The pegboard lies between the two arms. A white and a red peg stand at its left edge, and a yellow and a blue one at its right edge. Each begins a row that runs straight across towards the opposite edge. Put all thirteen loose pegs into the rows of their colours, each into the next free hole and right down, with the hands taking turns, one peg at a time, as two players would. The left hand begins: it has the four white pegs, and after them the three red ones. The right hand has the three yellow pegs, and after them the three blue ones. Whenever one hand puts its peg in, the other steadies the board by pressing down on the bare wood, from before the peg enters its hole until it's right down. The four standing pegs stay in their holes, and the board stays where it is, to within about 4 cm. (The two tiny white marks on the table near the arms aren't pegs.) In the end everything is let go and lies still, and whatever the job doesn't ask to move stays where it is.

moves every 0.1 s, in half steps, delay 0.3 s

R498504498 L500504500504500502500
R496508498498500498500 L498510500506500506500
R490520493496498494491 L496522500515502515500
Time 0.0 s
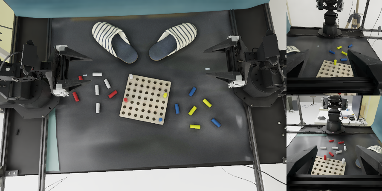C578 R546644303400505495494493600065 L462649295600506506506497400065

R485530487495496488491 L494530498521504521500
R479544481493496484488 L492544497532506530494
R475552476491496481493 L492552499540508539494
R468560472489496477490 L488558499549514547492
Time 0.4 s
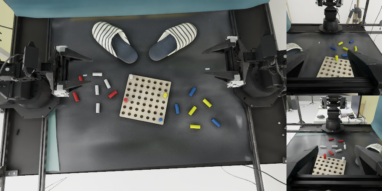C578 R545646304400507495495495600060 L461652295599512506506502400065

R464570470490498473493 L488562499553518553494
R462572470492500471490 L488566497556524562492
R458570467492502471493 L488568495556530566495
R456568467494504472490 L488570493556534572493
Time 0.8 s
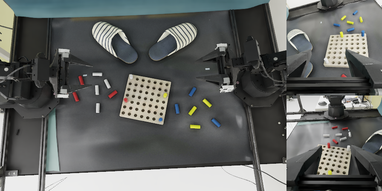C578 R541657301402521494494501600047 L458664296593536506496528404057

R456568467496506474493 L488568495555536576495
R456568467498508474490 L486568495557542580493
R456568467500508476493 L486566495557546584495
R456568465502510476490 L486564497557548586493
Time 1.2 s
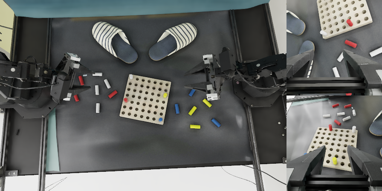C578 R534673297409540495498507600035 L453679297570570510462549422048

R454568465503510478493 L488562499559550586495
R456566465503510480490 L490554499553544578493
R458564467505510480493 L494548498546540569495
R462554468505510484490 L498546498537530552494
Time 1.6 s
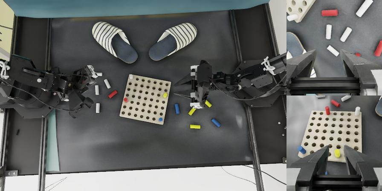C578 R527688293417556502506506600023 L448691299529593524418537456039

R466548470503510488493 L500546498528524540500
R470534472503508492494 L502542496517516523500
R473524476502506494500 L504536498509508511500
R479510479500502498494 L504524496504504500500
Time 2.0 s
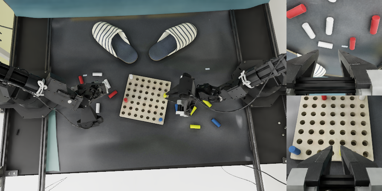C578 R521702290427567510515501599010 L446700300498589545402507482032

R483500481500500500500 L506514496
R489492483 L504504496
R491486485
R493484486500496506500 L498496498
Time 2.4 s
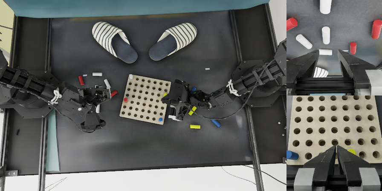C578 R518709288431571515520499598000 L446706300493586550401500486031

R493484486500496506500 L496494498
R493482486500496504500 L498494498
R495484486 L496494500
R495486488 L498496500
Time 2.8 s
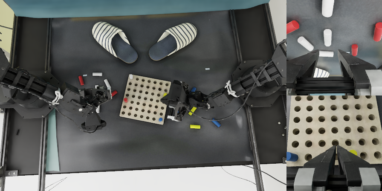C578 R517709288432572515521499598000 L447707300494586550401500487031

R495486490 L500496500
R494488496
R496492498
hold
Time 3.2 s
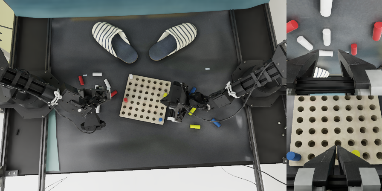C578 R517709287431571515520499598000 L446707300494586551401500487031

hold
hold
hold
hold
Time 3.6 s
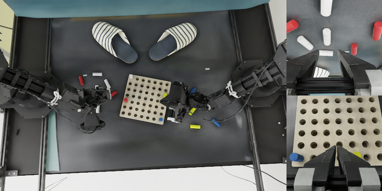C578 R517708286431571514519499598000 L446707300494586551401501488031

L504516500500502500500
L506532502500504498500
L506544502
L502548502
L498542502
L498534504
L496524504
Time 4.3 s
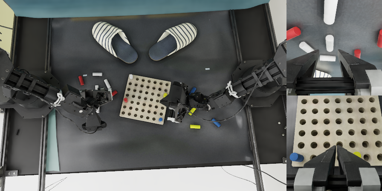C578 R517708286431571514519499598000 L448711299497586551401503489031

L494518504
L494512504502500502493
L496508504502500502493
L494506504
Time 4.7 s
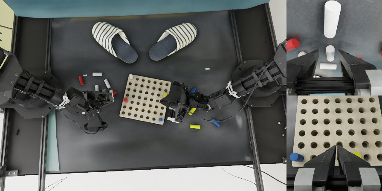C578 R517707286431571514519499598000 L448716299497586551401503489031

L494506504
L496504502
L496504502
L498504502500500502494
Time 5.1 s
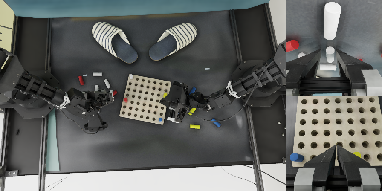C578 R516707286431571514519499598000 L448716300497586551401503489024

L498504502500500502494
hold
hold
hold
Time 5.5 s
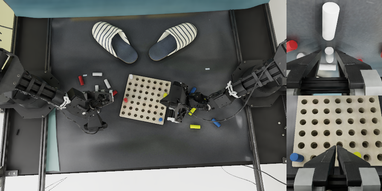C578 R516707286431571514519499598000 L448716300496586552401502489021

hold
L498504500500500500481
L498504500500500500481
L500502500498500500490
L500502500498500500490
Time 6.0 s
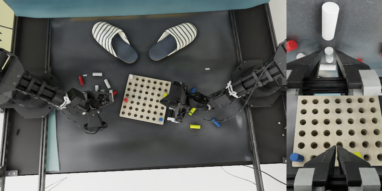C578 R516707286431571514519499598000 L447716300496585552401502489015

L500502500498500500490
L500476500
R500502500 L500450498498500496490
R500506496 L510412501495494480490
R498506496 L518388505490490467490
R500510496 L537388510481480445490
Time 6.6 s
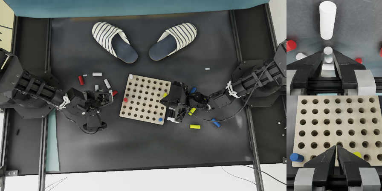C578 R516707286431571514519499598000 L447715300496586552400501490012

R500514494 L551400519474470430490
R499518492 L570438527463456418490
R499520492 L584468529454448411490
R499520490 L592486532445446416490
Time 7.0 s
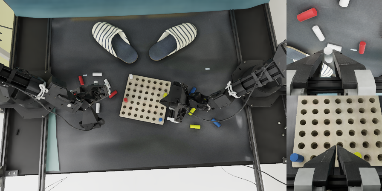C578 R516708286430570514519499598000 L451699300513588545405524482012

R501520490 L596488530439450422490
R501518490 L598488532430452429490
R501518490 L594492530426456437490
R500514494 L594492530419460447490
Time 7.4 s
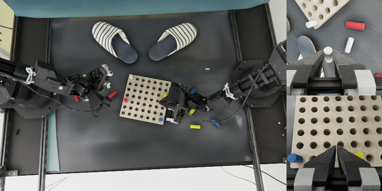C578 R516710286431570514520499598000 L466696303546583530439554443012

R500512494 L592492530415464453490
R502510494 L589484526420474461490
R502510494 L579482525430482470490
R502508496 L559486518451492479490
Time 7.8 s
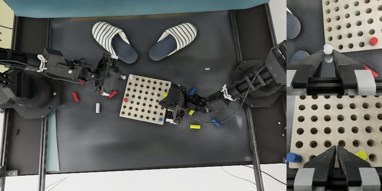C578 R516712285430570514519499598000 L482697306569572510480533408012

R502510494 L545488515465496484490
R502508494 L525502512483498489490
R502508494 L511516511492498494490
R504508494 L503528510
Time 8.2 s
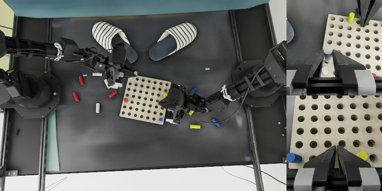C578 R515712285430570514519499598000 L493697308579561492494496400012

R506508496 L497540512
R504506498 L495534510498496500490
R504506498 L497522510
R504506498 L501506510
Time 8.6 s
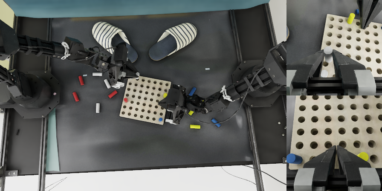C578 R515712285430570514519499598000 L495702308580559489493491401012

R504506498 L503498508
R504508498 L503494508
R504508498 L503492508
R504506498 L503492508
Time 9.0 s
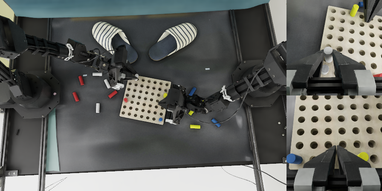C578 R515712285430570514519499598000 L494706308579560489494490401012

R504506498 L504492506
R504506498 L504492506
R504506498 L504494504
R504506498 L504494502
R504506498 L504494502
R504506498 L502496502
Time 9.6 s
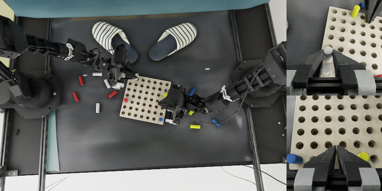C578 R515712285430570514519499598000 L494706309580559490495490401012

R504506498 L502496500
R504506498 L502496502
R504506496 L502496500
R504506498 L502496500
R504506498 L502496500
R504506498 L502496500
R504506498 L502496500
R504506498
R506508498
R504506498
R504506498
R504506498
R504506498
R504506498
R504506498 L502510500
R504506498 L504516498498498498490
R504506498 L500524496496498502490
R504506498 L494528494496498506490
R504506498 L494522496
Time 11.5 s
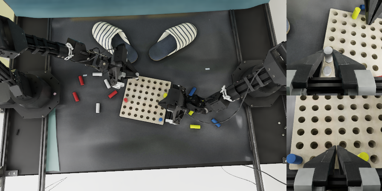C578 R515712285430570514519499598000 L494706309581558490495490401012

R504506498 L494518496
R504506498 L496514494
R504506498 L496514494
R504506498 L496514494
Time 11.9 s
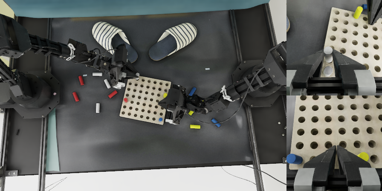C578 R515712285430570514519499598000 L495707310581558491496489401012

R504506498 L496514496
R506508498 L496510496
R504506498 L498506496
R504506498 L498504496
R504506498 L498502496
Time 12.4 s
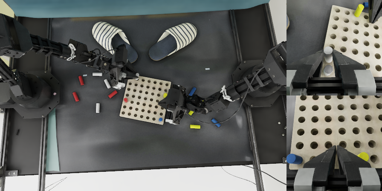C578 R515712285430570514519499598000 L494708310580559491497489401012

R504506498 L498502498
R504506496 L498502498
R504506498
R504506498
R504506498
R504506498
R504506498
R504506498
R504506498
R504506498
R504506498
R504506498
R504506498 L500504504
R504506498 L499508508502496498490
R504506498 L501512508
R504506498 L500516506498496500490
R504506498 L498512502496498500490
R504506498 L498510496494500500490
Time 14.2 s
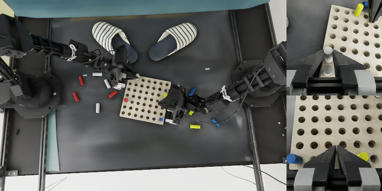C578 R515712285430570514519499598000 L495709309580559491496489401012

R504506498 L498504498
R504506498
R504506498
R506508500
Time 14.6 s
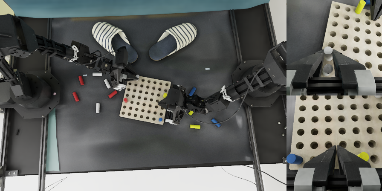C578 R515712285430570514519499598000 L495712309580559490497487401012

R506508498
R504506498
R504506498
R504506500
R504506500 L500502502500500500518
R504506498 L500502500500500500518
R504506498 L500502500500500500514
R506506498 L502496502
R506506498 L502496502
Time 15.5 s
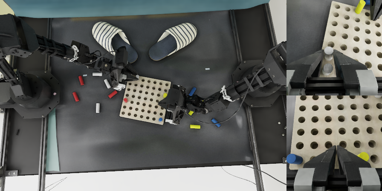C578 R515712285430570514519499598000 L494712309580559490497486401021

R504506498 L504496502
R504506498 L504496500
R504482498500500502500 L502486502
R506458498 L502474500
R512428499490498505500 L502456500
R518410501480498507500 L504444502
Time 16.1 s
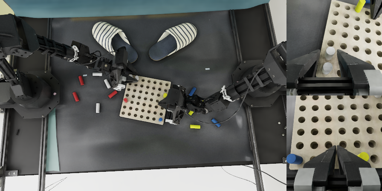C578 R515712285430570514519499598000 L494712309580559489497486401028

R538436508460500497514 L502452498506504498500
R555468514447500487507 L498466494508506501500
R579488521434506470506 L495480484510508503495
R595496520428506459500 L492488475514512505495
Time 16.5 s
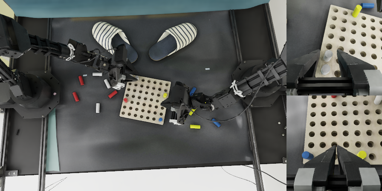C578 R518702282429570506517508598001 L494707309580559489497485401028

R603496517429514445508 L488492467516514507491
R611500515436512432506 L486494465516516507494
R621508520453508413509 L486492465514516507491
R619504522466508406507 L486494471514514507494
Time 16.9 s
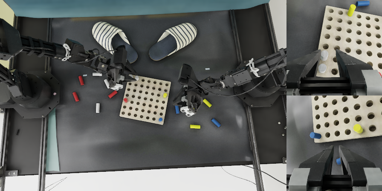C578 R531701284441578477525545586009 L492705306577562489493491401023

R607500519486504401510 L491498479512510505493
R599500518499498396507 L493502486508506503500
R577510517508494410507 L498512494504504500495
R561516516513492427500 L500522498
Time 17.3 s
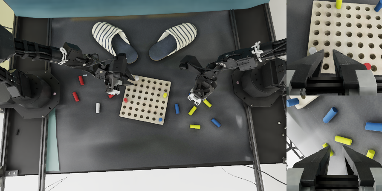C578 R552703285483588455558546568020 L489705301573567487484498401012

R533522510511494457500 L500534498500500502496
R516528503506494476500 L498542500
R504524500503496492500 L498534498
R500516500 L500524498
